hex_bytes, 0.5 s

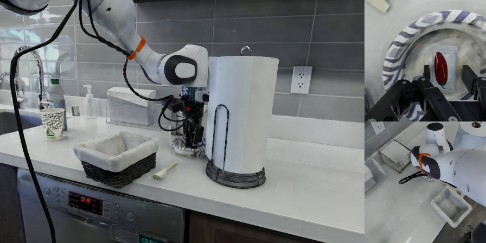R 41 273 749, -1 100 -1, -33 0 94, 48. Camera 290, 1 23 97, 100 -3 0

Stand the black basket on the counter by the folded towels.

8128046C17FF802823763
